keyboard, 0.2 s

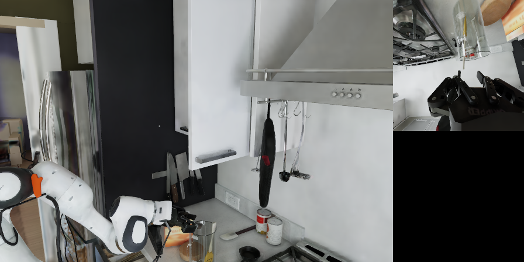R 0 576 1001, 79 42 45, -42 -17 89, 53. Camera 835, 0 21 98, 100 0 0

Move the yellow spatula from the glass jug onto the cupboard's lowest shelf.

> d2 r1 l1
